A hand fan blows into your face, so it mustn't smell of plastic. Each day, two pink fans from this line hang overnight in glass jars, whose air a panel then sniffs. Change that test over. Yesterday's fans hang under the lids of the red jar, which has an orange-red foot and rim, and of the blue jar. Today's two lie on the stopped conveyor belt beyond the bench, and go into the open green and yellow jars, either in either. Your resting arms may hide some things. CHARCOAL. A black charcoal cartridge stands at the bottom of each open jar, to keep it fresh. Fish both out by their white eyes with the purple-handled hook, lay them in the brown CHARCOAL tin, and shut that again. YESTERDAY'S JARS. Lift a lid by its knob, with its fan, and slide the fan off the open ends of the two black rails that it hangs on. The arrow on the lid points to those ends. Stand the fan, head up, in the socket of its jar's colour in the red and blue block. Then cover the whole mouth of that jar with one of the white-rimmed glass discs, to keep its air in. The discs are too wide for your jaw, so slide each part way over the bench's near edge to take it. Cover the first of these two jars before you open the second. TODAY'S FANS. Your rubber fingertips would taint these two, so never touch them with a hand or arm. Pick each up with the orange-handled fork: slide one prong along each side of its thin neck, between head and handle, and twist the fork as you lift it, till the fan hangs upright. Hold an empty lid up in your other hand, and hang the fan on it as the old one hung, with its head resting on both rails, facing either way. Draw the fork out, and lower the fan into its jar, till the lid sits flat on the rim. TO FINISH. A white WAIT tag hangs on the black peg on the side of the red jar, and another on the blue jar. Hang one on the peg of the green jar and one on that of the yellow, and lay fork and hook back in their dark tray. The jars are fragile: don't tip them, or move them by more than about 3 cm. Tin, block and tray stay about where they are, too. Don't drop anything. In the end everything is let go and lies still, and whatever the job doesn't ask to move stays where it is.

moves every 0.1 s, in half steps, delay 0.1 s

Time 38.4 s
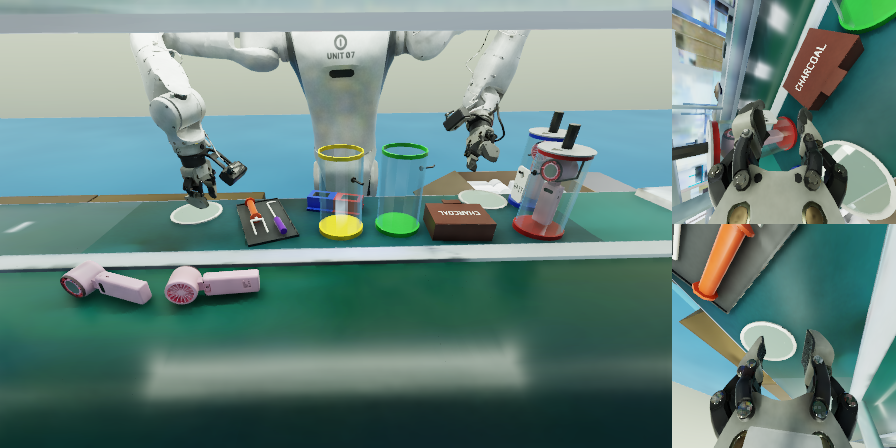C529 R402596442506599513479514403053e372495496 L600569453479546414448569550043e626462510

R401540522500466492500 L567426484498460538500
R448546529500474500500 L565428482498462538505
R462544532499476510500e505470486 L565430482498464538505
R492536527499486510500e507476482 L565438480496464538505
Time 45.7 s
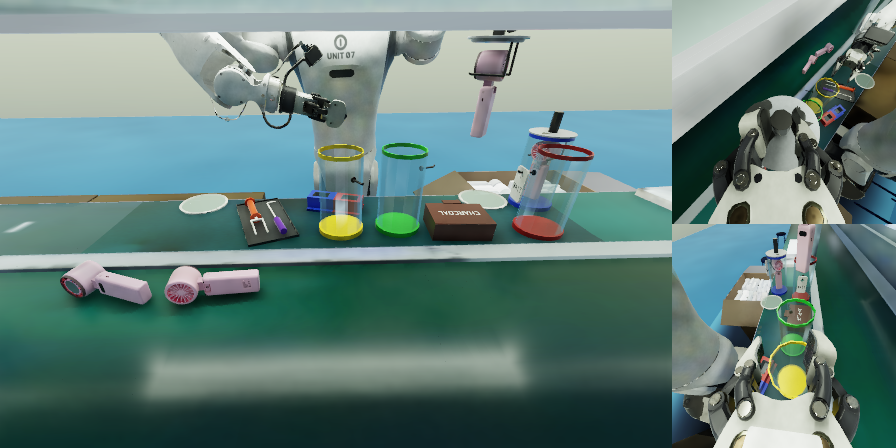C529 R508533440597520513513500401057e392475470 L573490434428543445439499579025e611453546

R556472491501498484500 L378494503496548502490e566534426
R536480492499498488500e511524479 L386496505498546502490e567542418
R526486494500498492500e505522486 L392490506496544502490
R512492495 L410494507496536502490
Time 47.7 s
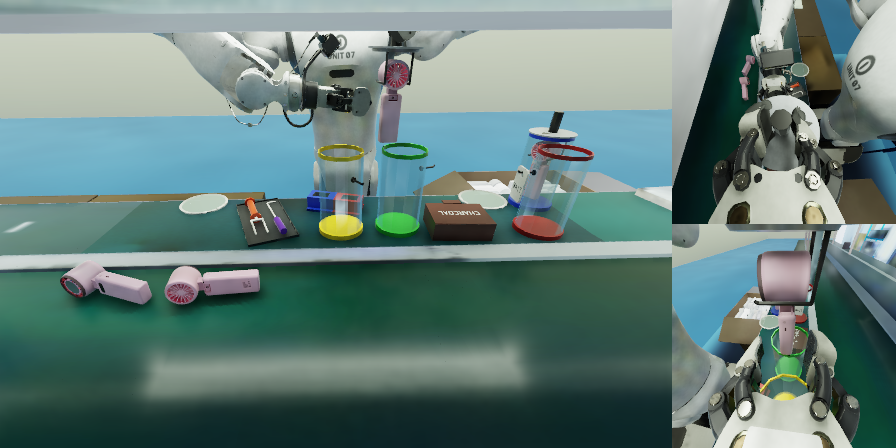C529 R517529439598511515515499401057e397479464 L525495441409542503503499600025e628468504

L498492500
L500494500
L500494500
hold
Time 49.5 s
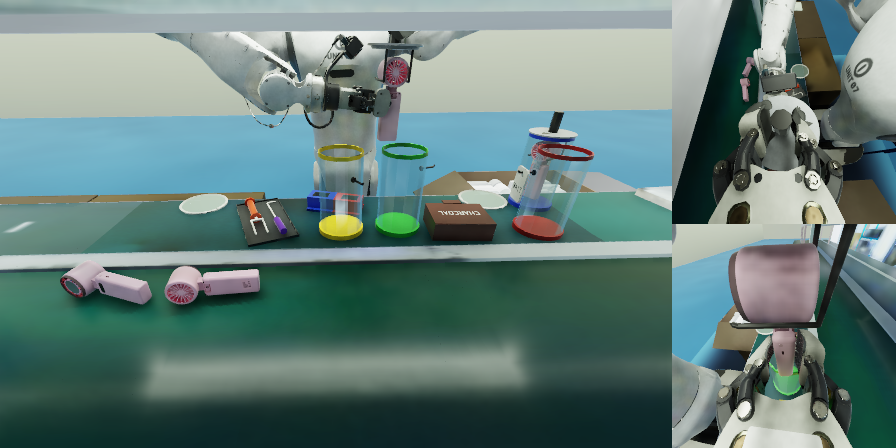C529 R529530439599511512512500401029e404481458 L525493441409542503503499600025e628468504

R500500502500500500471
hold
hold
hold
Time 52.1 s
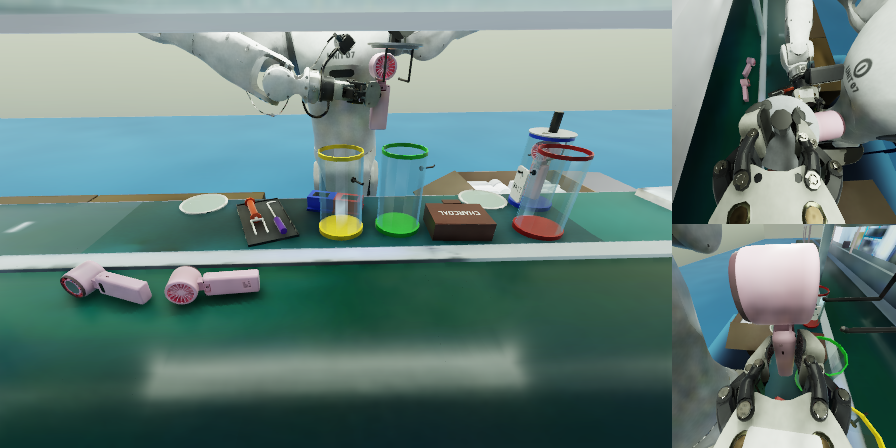C529 R526528462599511512512500401029e395483464 L525493441409542503503499600025e628468504

hold
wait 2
R488520505500502498490 L484518497500498500490
R477542509500506498490 L470536494500496500490
R457578515504514498490 L448560497502492500490
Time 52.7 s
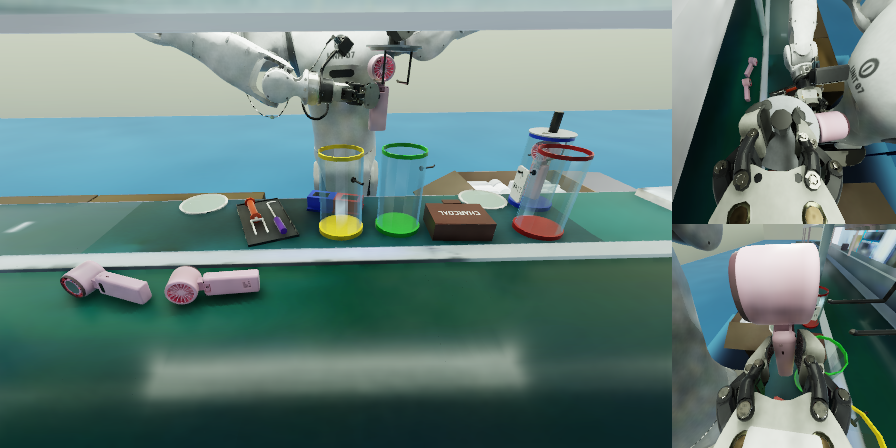C529 R524532463599510510510499401029e393486465 L523496440409541500500500600025e627467501

R445598517506518498490 L434576494502490500490
R443622515512526499490e458598533 L422592497502490498490
R449632511512532499490e464610534 L418600495502490498490
R458630504510534501490 L424594500504492498490e459480418
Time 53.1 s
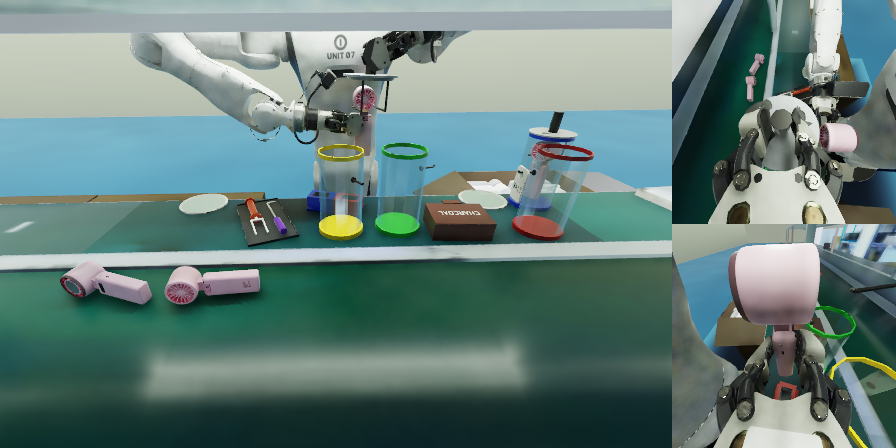C529 R514553465599508493493501400029e388500469 L508513436409541490490501599025e623464492

R468624504506530502490 L434584502504492498490e457490418
R476594503500522502490 L448560501504494500490
R480572507500516504490e499552516 L460548504504496500490
R486542503498510502490e495534518 L474530502
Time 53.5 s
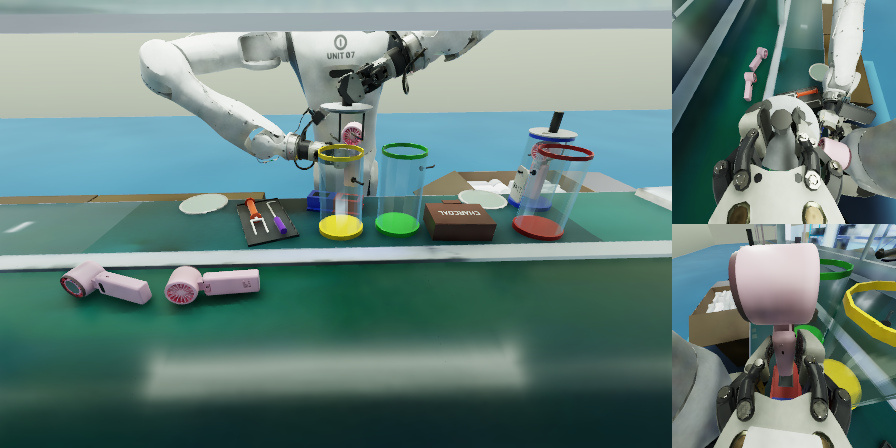C529 R508572465597509476476501403029e387514471 L498526435410542485484500599025e616461479

R488528501500508502490 L482520505
R494512498 L490508503
R498504500 L496502500
hold
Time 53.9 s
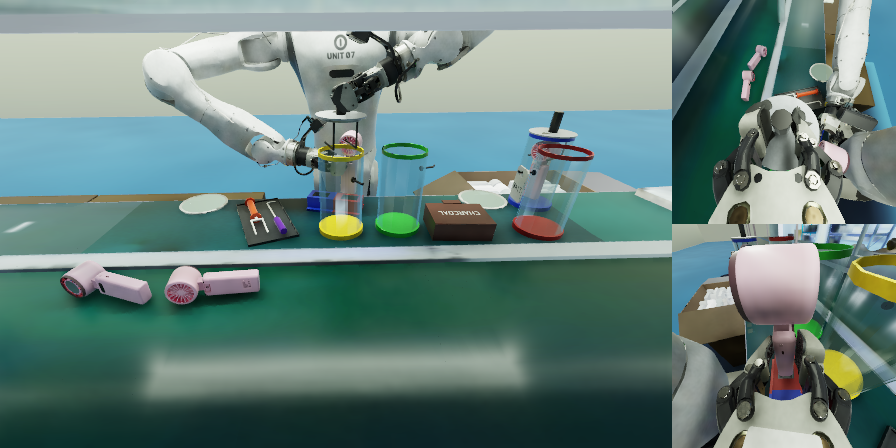C529 R507576465596511473473501404029e387518473 L496528435410542486484499599025e613461475

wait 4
R502510498 L500518500500500496490
R506522498498500498490 L500536500502500492490
R504522500 L500552500502500494490
R502518502 L502562500
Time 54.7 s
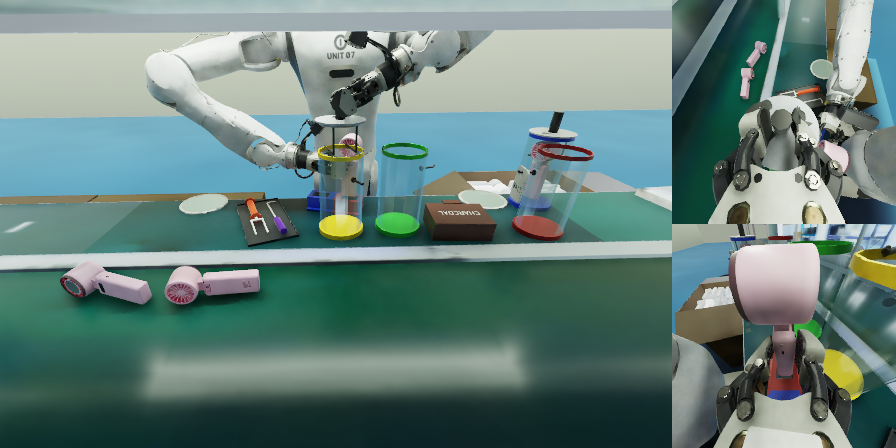C529 R507579464596509473472500404029e388520473 L495533435412545486484500599025e611461473

R502508500 L502542500
R502508500 L502538502
R502510500 L502538498
R500508502 L502534502
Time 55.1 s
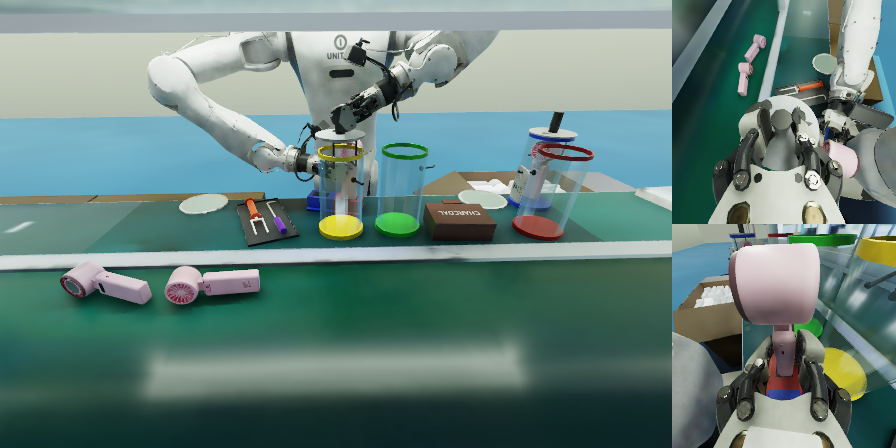C529 R507581464596509473473500404029e389521472 L495542435412545486484500599025e609464468

R500514502 L502526500
R500522500 L502524500
R500522500 L502520500
R500520498 L502514500
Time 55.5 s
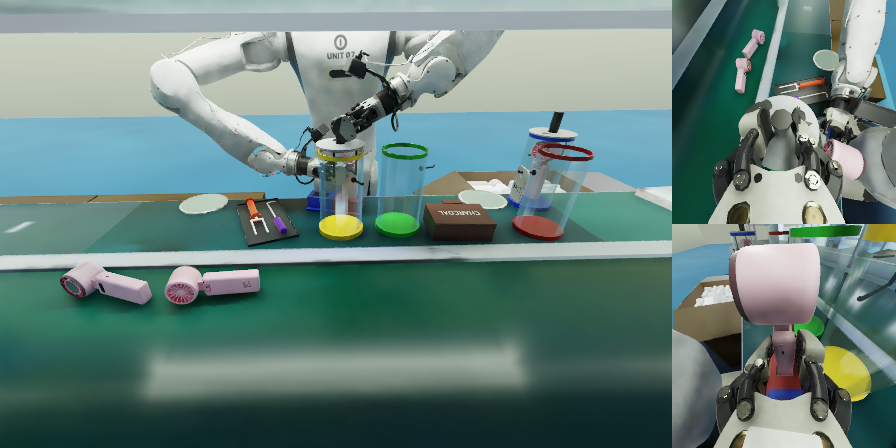C529 R508583465596509473473500404029e390523472 L495546435412545486484499599025e608466466

R500518498 L502512500
R500516498 L502512500
R500514500 L502510500
R500510500 L502506500
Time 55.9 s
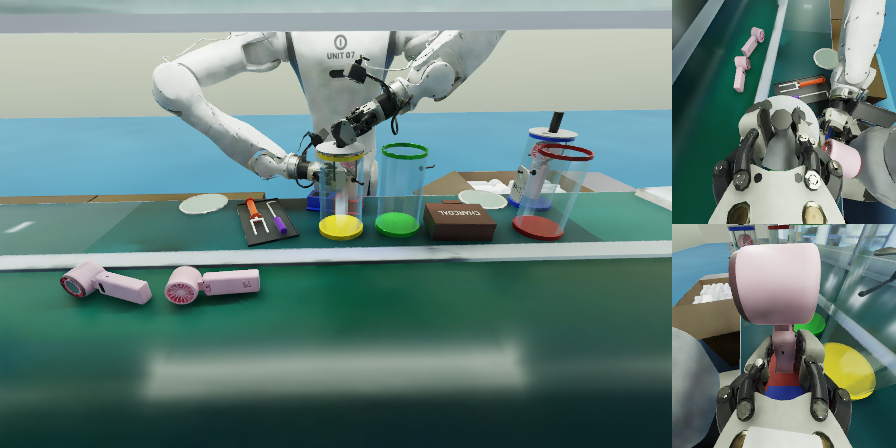C529 R507586465596509473473500404029e391525471 L495548435412545486484499599024e608467465

R500508498 L502504500502498500527
R500510498 L500502500502500500527
R500512498e500512508 L500502500500500500523
R502510498e498510508 L500502500500500500506e506508502
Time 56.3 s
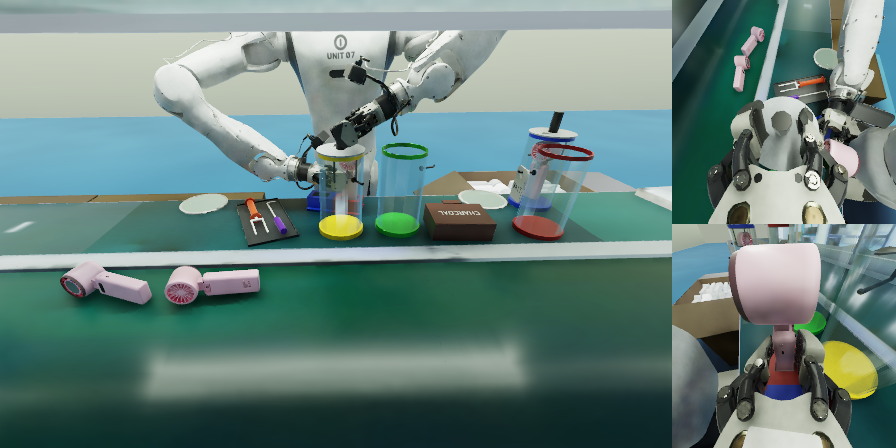C529 R508588465596509473473500404029e391526472 L495548435412545486484499599049e608467465

R500504498500500500522
R500502500500500500522
R500502500500500500519
hold
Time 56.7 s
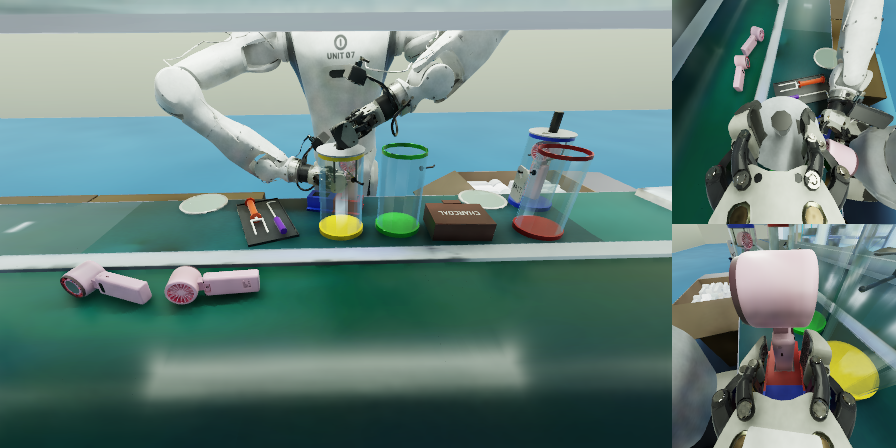C529 R508588464596509473473500404049e391527472 L495548435412545486484499599050e608468465

hold
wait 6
R480498505 L524488503
R463496510 L547476507
R453494511 L578472501490500505500
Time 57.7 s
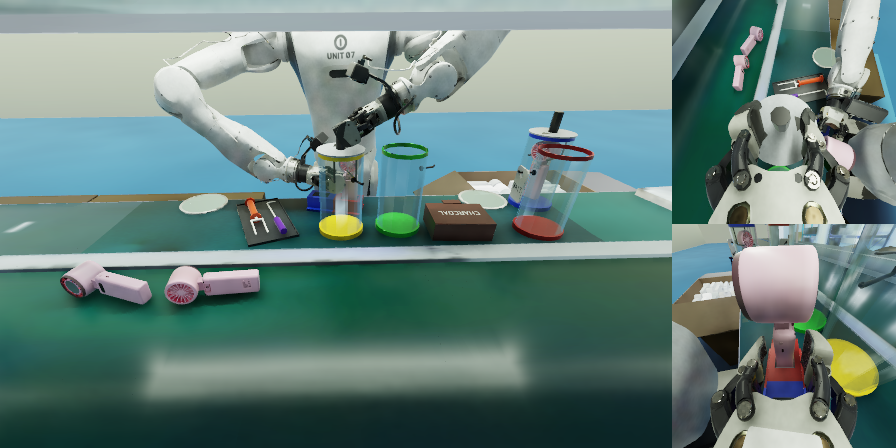C529 R504589466596509473473500404049e389525474 L500546436412545487485499599050e614470471

R455494511 L600472498479502509500
R462494508 L624484493469500512500
R470494508 L636492492461500514500
R478494505 L642502500460492508496e559760749
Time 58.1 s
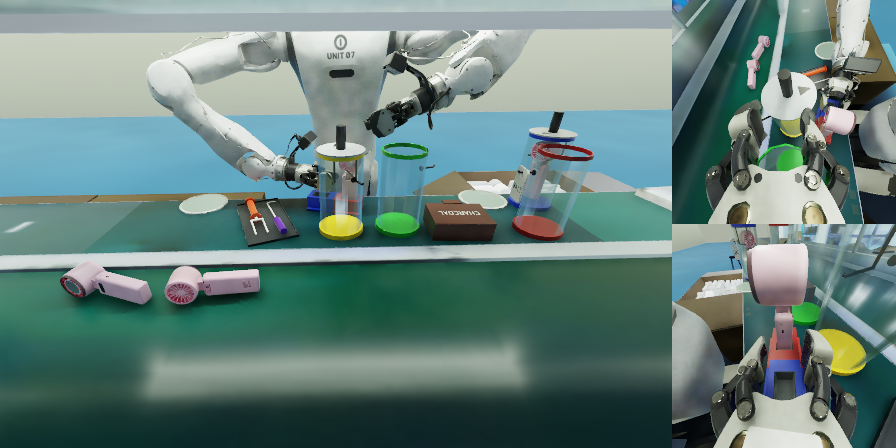C529 R497588468596509473473500404049e384522478 L523543437408536483490520597050e627484497

R482496505e483494523 L641504506462484504500e495774759
R490496503e487498519 L652504525458474496495e434718768
R496496498 L671518542459462488500e393632759
L662526569469456482500e374540736
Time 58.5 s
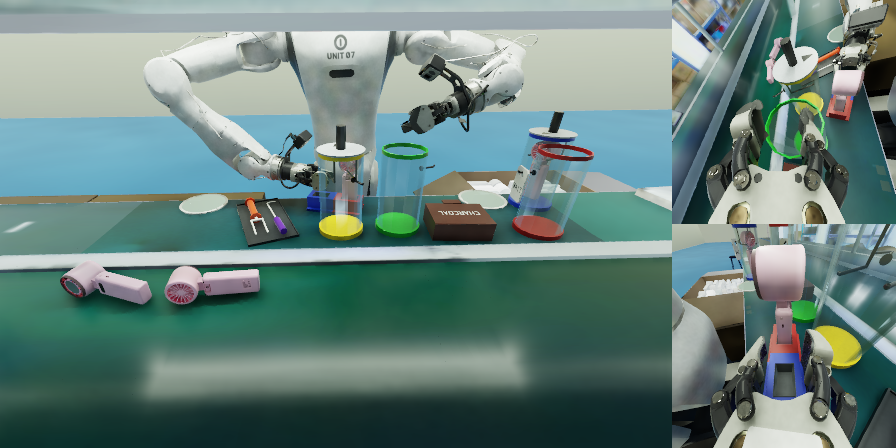C529 R494588468596509473473500404049e382521481 L548545442412531464481546587045e624514537

L637524584477460481500
L612522594479464481495
L606526598479464479495e363430624
L598532602479466477495e355440595
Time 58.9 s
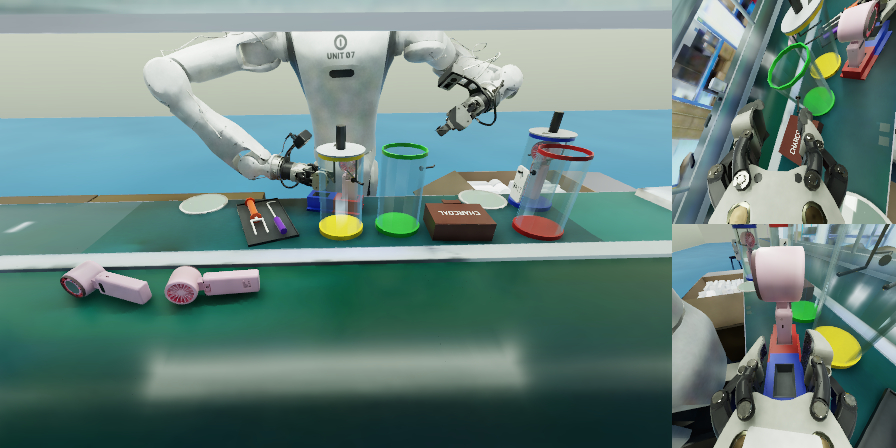C529 R494587468596509473473500404049e382521481 L573549459430533437468564569041e598513572

L596538605481466477500
L592546603479466477500
L590554603479466475500e373516521
L584568599479466475500e386544505
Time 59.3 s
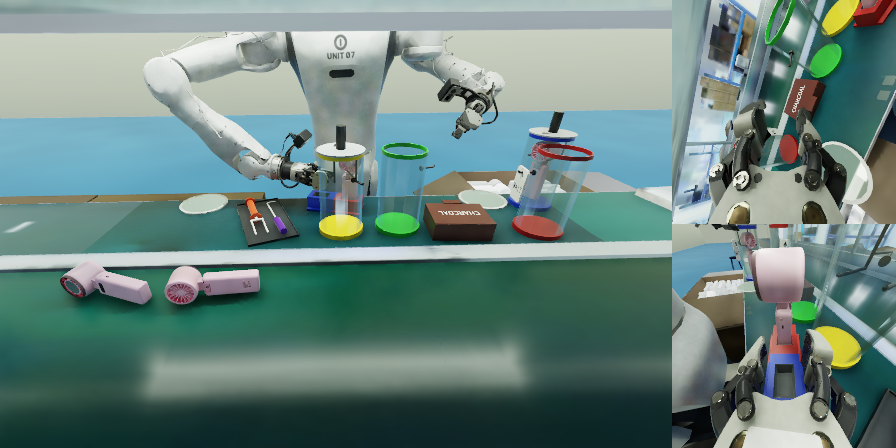C529 R494587468596509473473500404049e382521481 L592558480452533419469580551039e573508583

L583574591475464475500
L573592580474466473495
L566604572476466473495
L555618553476468473495e494568474
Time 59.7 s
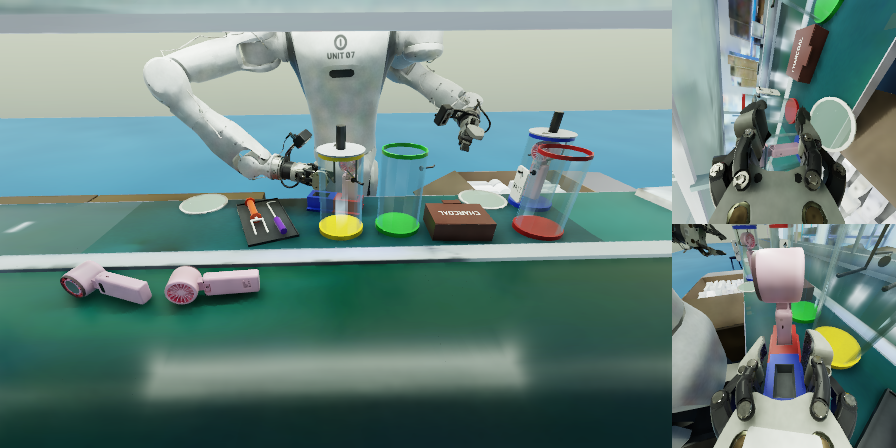C529 R494587468596509473473500404049e382521481 L607575497478524405478593528035e559519581

L547630541476468471500e514574467
L531630522481472477500
L523624509483474481500
L514594497487480485500
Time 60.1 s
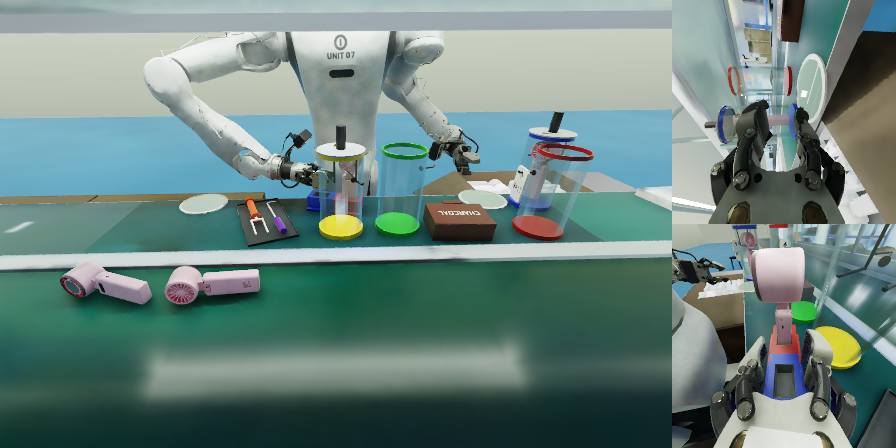C529 R494587468596509473473500404049e382521481 L615600504502512401494599512033e559533573

L510572493491486488500
L508544494494492492500e518534473
L506530494496494496500
L500516496
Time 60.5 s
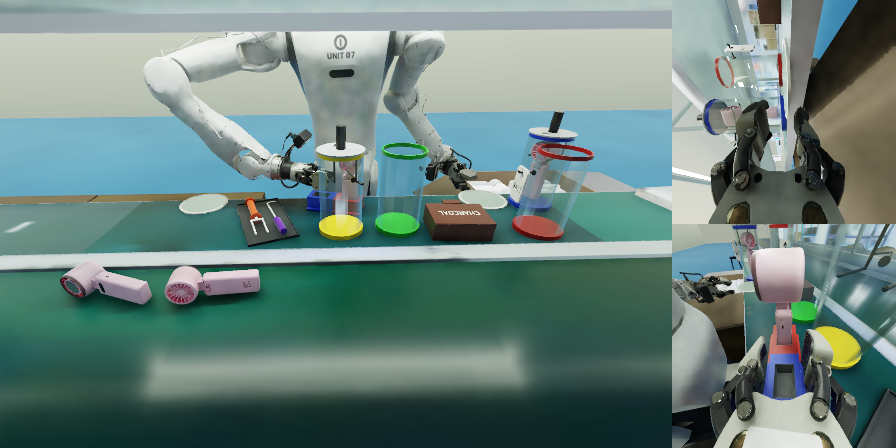C529 R494587468596509473473500404049e382521481 L616610504510507401499600507033e561543567

L500506496
L502498496
L500498496
L500498496
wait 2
L503502482
L506504470
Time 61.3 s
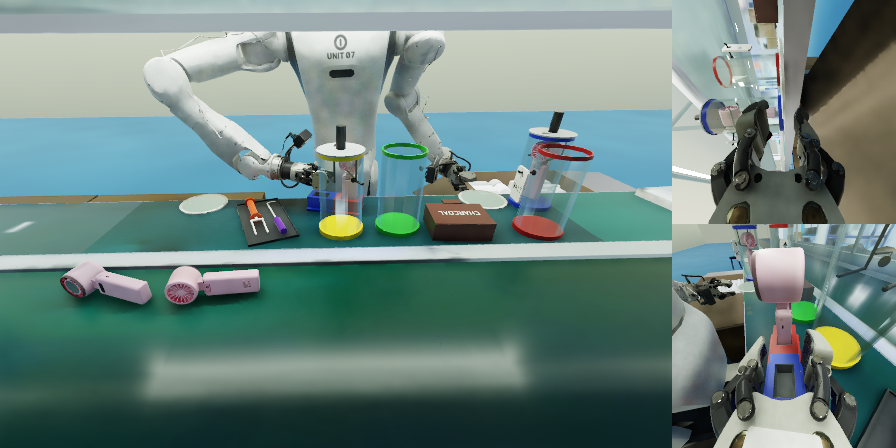C529 R494587468596509473473500404049e382521481 L617611503511507401499600507033e562544566

L504502464
L502500468
L501500476
L501500482
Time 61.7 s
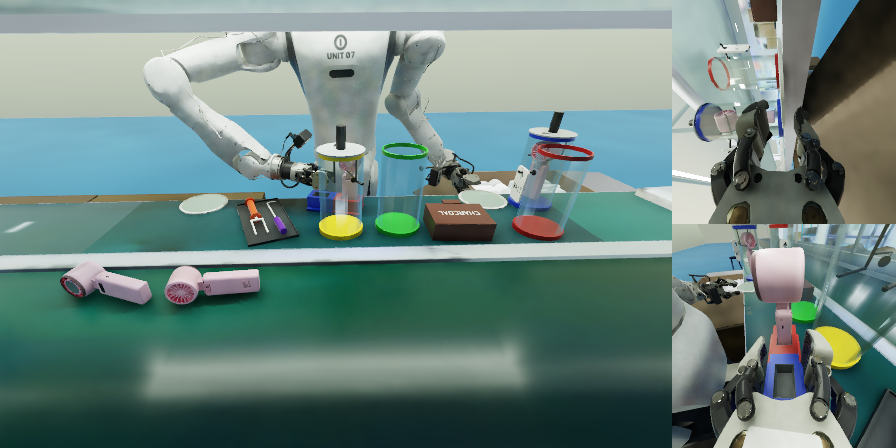C529 R494587468596509473473500404049e382521481 L617612496511507401499600507033e562545564

L499502490498502500468
L498500496498502500468e495508490
L500502500500500500480e492506492
hold
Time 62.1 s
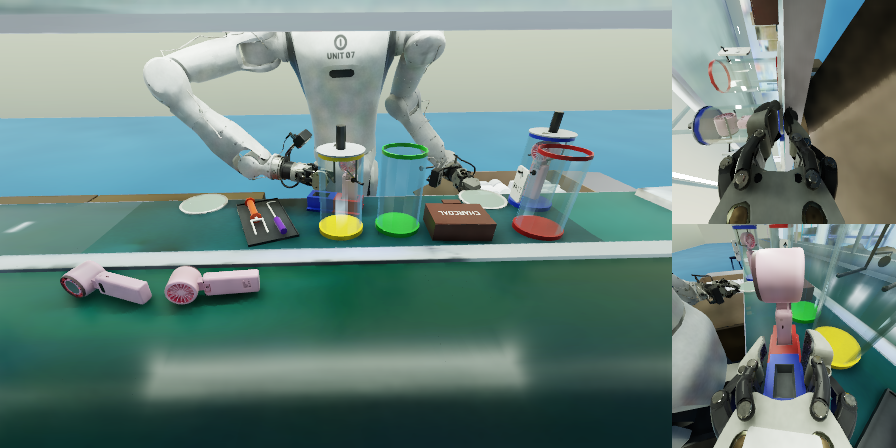C529 R494587468596509473473500404049e382521481 L617611495509506401500600506005e562546564

hold
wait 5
L500476502
L500452502
L494412504502508502497
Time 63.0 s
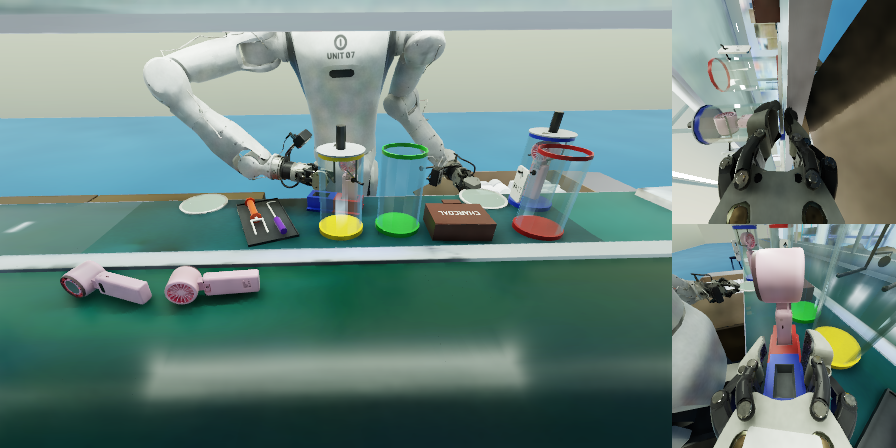C529 R494587468596509473473500404049e382521481 L617608495510507401498600507004e559543566

L488384505502518508497
L482366497502522508497
L473362488503522510497
L472362468496516508497e509404552
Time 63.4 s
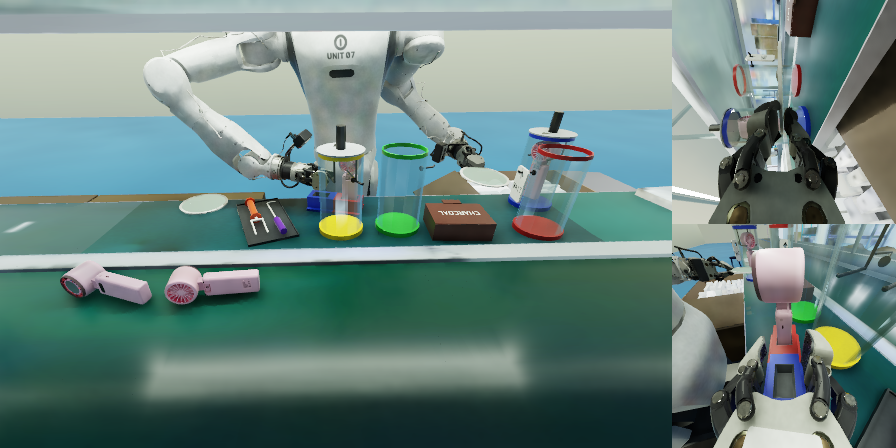C529 R494587468596509473473500404049e382521481 L614585495498510401491599510004e556530575

L475364453494512504497e510410541
L478376435492508500497
L487378423488502497497
L503384412484496495497
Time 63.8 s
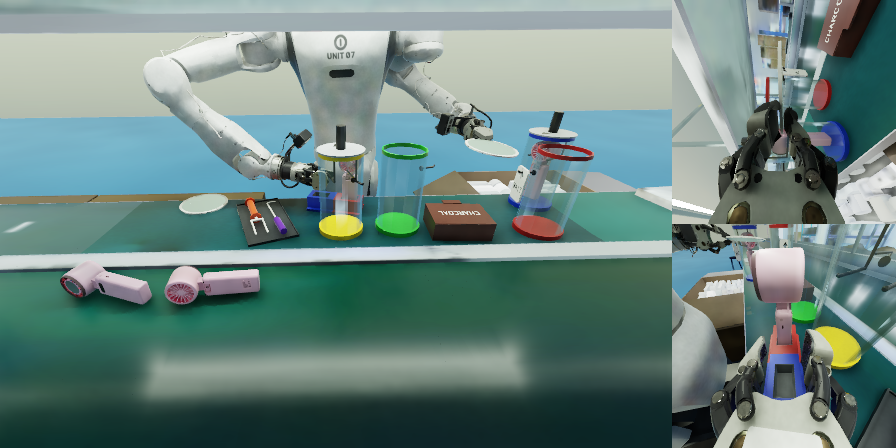C529 R494587468596509473473500404049e382521481 L612560484495505400489599506004e557518581

L510390403484494493497
L524406392484486493497e528522494
L529418386485480491497e537538488
L530454396491472490497
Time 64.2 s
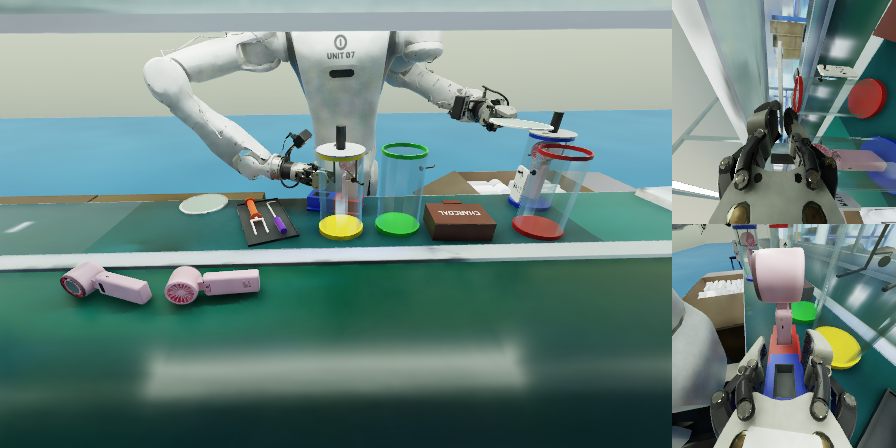C529 R494587468596509473473500404049e382521481 L619544464509498400494600497004e559522580

L531478408494466492497
L526504428496464496497
L519516443500464496497
L512520461500470500497
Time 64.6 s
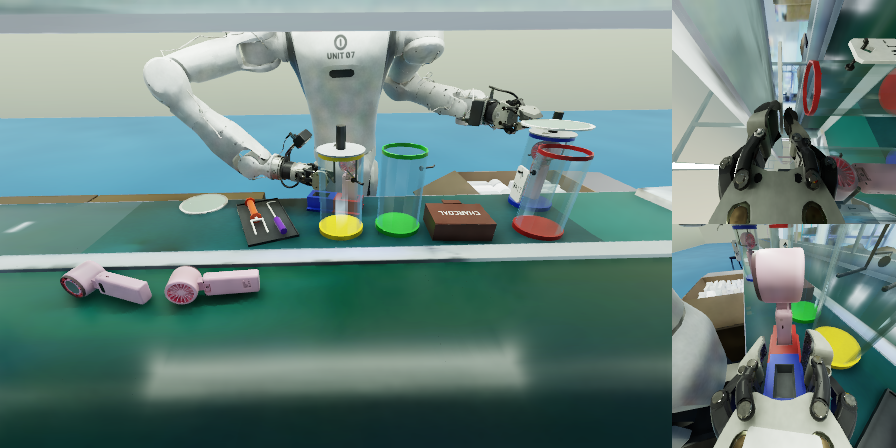C529 R494587468596509473473500404049e382521481 L628546450536499407501600499004e560532574

L502514472498478500497e501528480
L501508482498486500497e510514491
L495504482498494500497
L495498488
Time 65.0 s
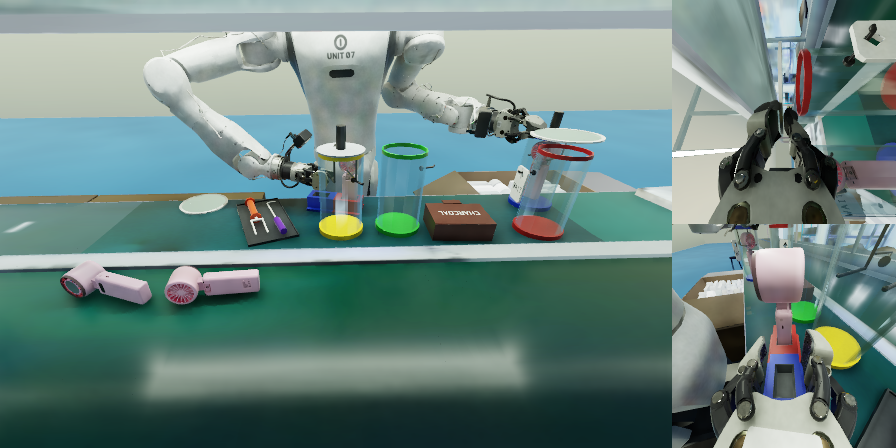C529 R494587468596509473473500404049e382521481 L629550447548500412501600500004e559538571

L494496492
L496494496
L496492496
L494492494
L494492494
L496492496
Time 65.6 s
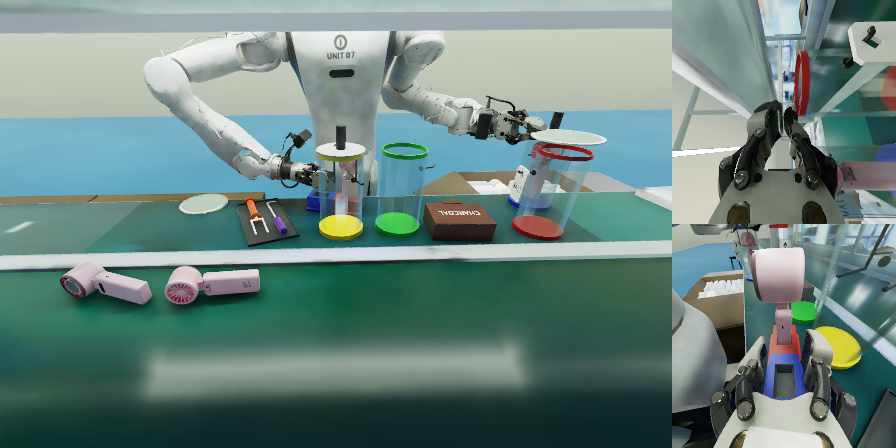C529 R494587468596509473473500404049e382521481 L629550447548499412501600500004e559539570

L498494498
hold
hold
hold
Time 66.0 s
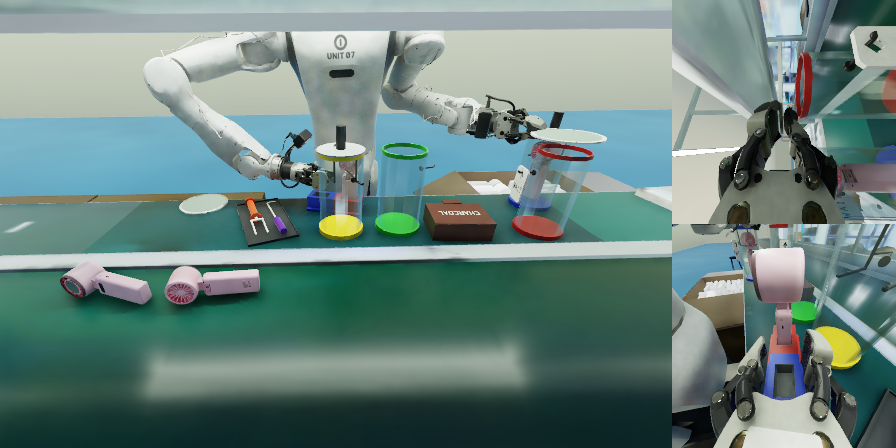C529 R494587468596509473473500404049e382521481 L628549446548499412501600499004e559539570

hold
L500510498502500502497
L500520498504500504497
L500524498506500504497
L500520498e518496505
L500518498e518494505
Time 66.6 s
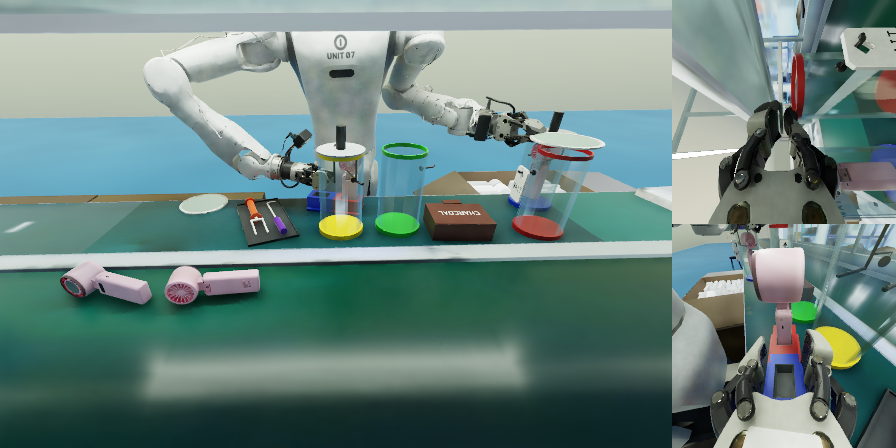C529 R494587468596509473473500404049e382521481 L629552446548501412500600501004e560539570

L500518498
L500516500
L500514500
L500516500
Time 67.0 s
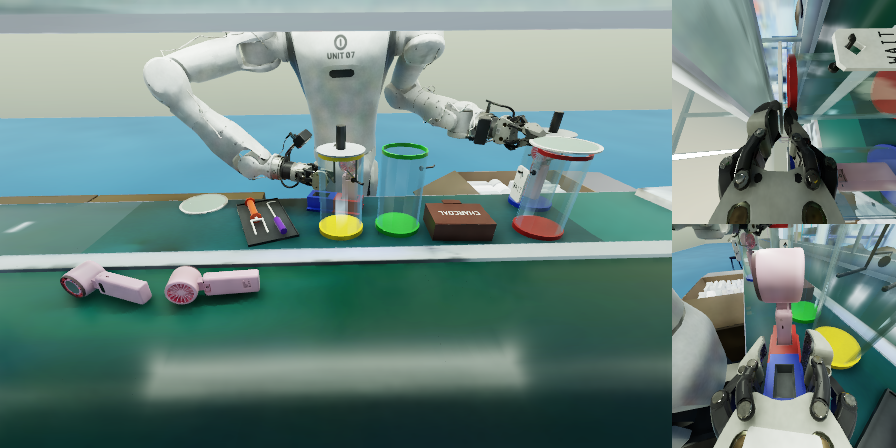C529 R494587468596509473473500404049e382521481 L629554446547502412499600502004e562538570

L500514500
L500508500502500502522
L500504500502500502522e506496504
L500502500500500502517
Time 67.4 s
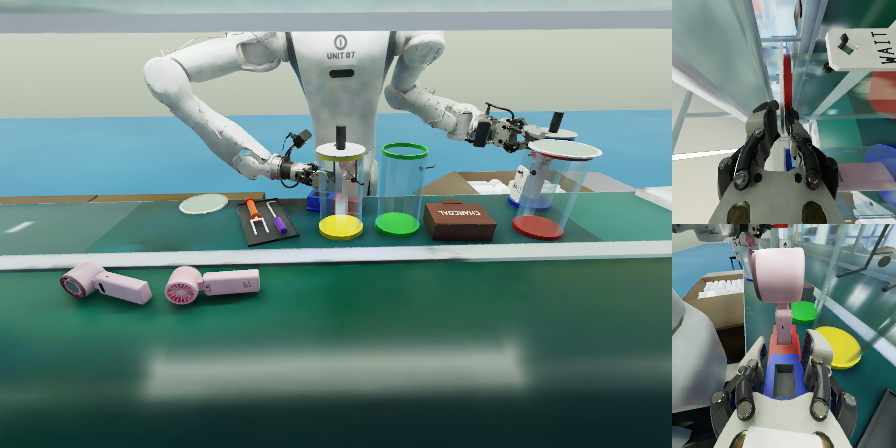C529 R494587468596509473473500404049e382521481 L629555445547502412499600502021e562539570

L500504502
L498506502
L500506502
L500506502
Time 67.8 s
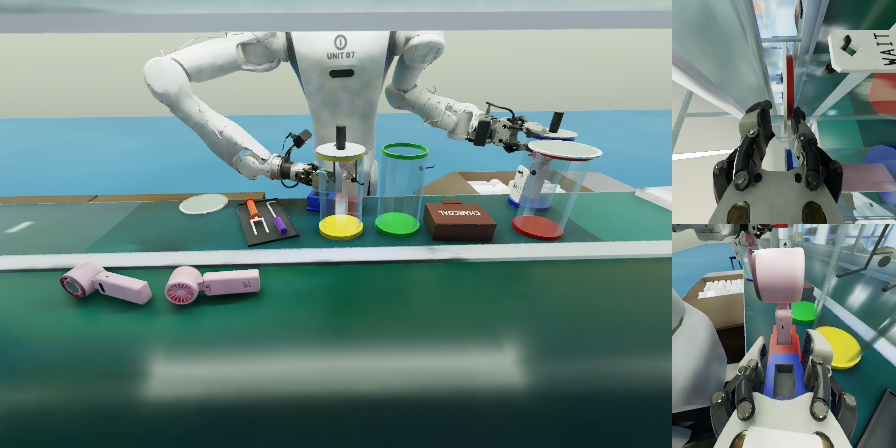C529 R494587468596509473473500404049e382521481 L629555446547502412499600502025e563538570

L500504502
hold
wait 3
L489500523
L477498543
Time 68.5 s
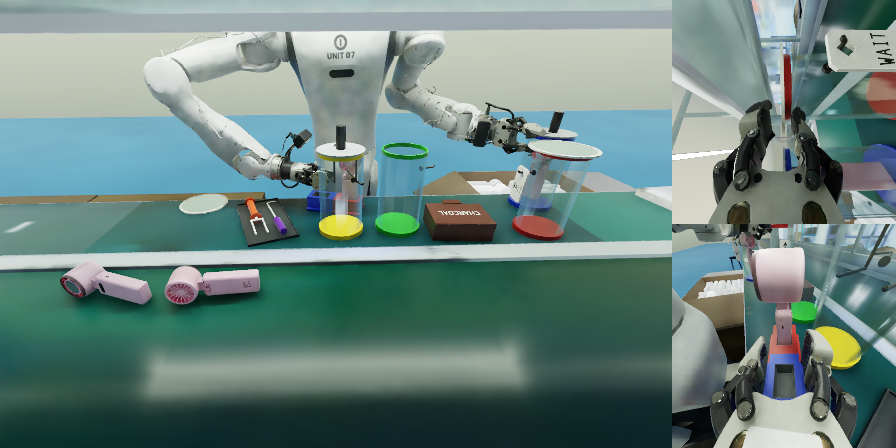C529 R494587468596509473473500404049e382521481 L628555447547502412498600501025e561536572

L481498555498502508500
L491498557495502514500e492436537
L511494557490502527505e512434535
L519494553484506537505
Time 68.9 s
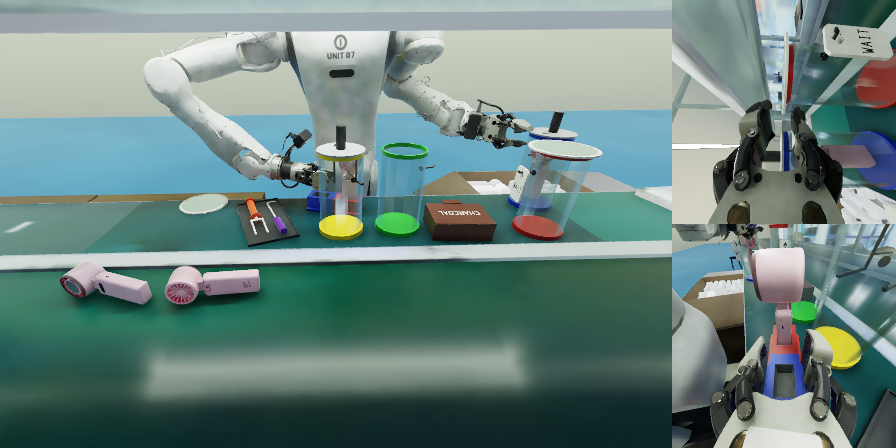C529 R494587468596509473473500404049e382521481 L626555458546503411485599496026e558526578

L527486551480508541508
L529486550479508545505
L529482544479508547507
L528480540477508547505
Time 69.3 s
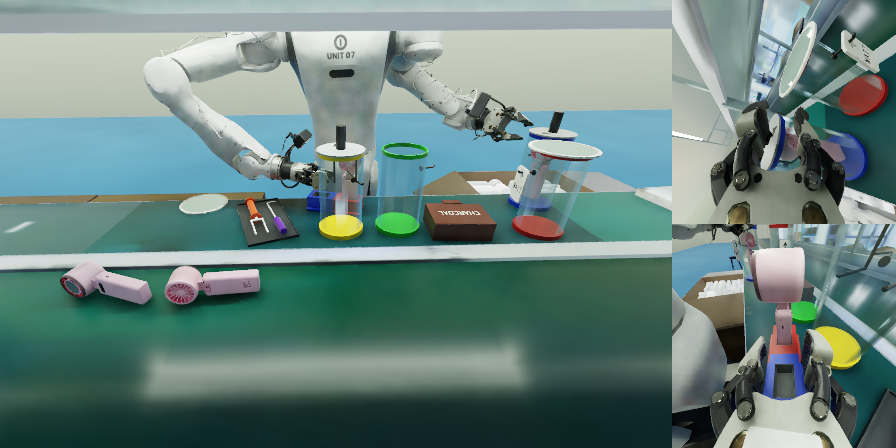C529 R494587468596509473473500404049e382521481 L631552468540503408451585481034e560517582

L530476536477508547507
L534476534477508547505
L538476528475508546507e510508497
L542478526475508546505e512520495
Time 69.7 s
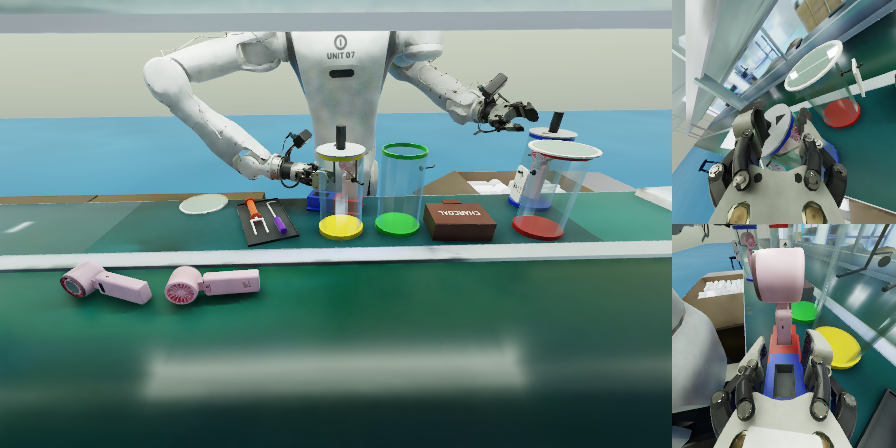C529 R494587468596509473473500404049e382521481 L637548474534499406423558472042e563514583

L549478523471506548507
L551482521471506546505
L545494515474506542507
L541500512476506539505
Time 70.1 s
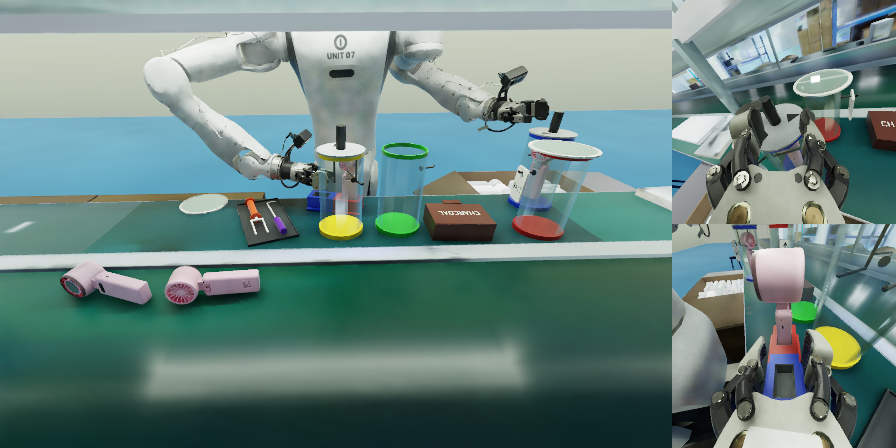C529 R494587468596509473473500404049e382521481 L646544479532491406408521467050e567517582

L529504508482504529505e519524491
L520506505487502519500e510522491
L512502503491500513500
L508502500494502508500
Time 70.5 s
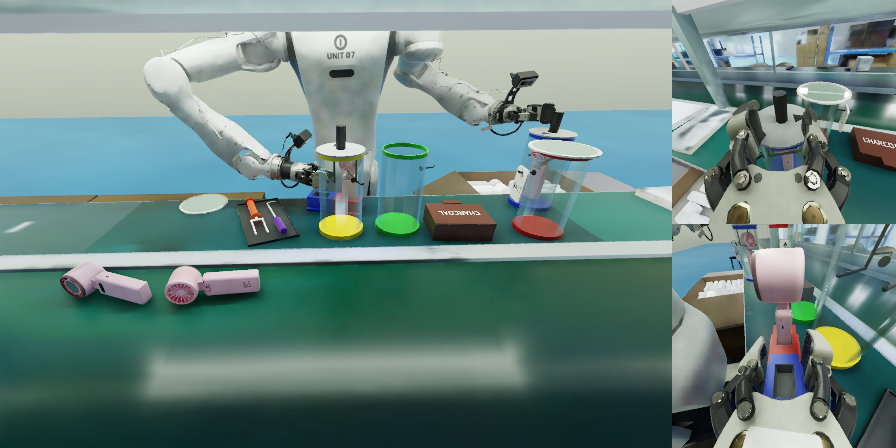C529 R494587468596509473473500404049e382521481 L650545481532486406405502467054e571519580

L504502498
hold
hold
L500498496
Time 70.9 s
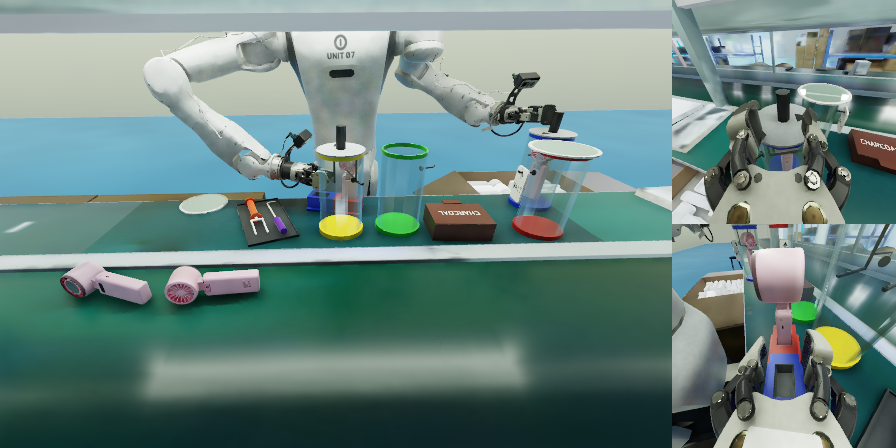C529 R494587468596509473473500404049e382521481 L651546481531486406405500468054e572520580

L500498496
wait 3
L507498478
L514496457
L513492449500500502500
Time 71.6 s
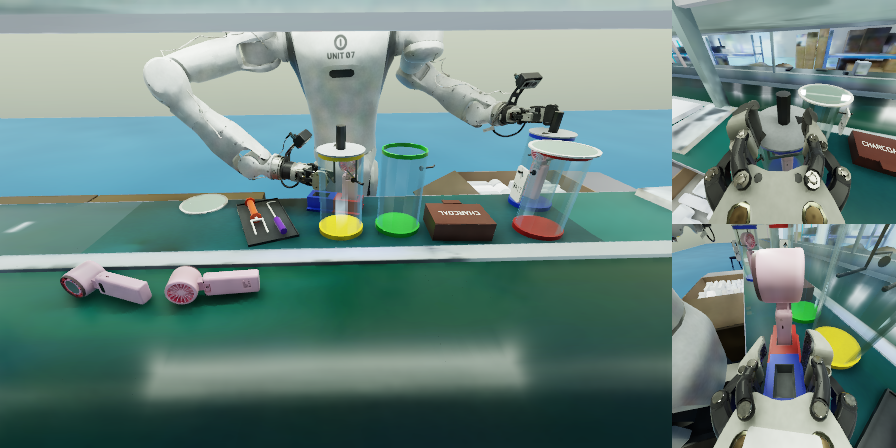C529 R494587468596509473473500404049e382521481 L653546477532486406405500468054e574521579

L511490451
L508492463
L506494474
L505496486498500498460
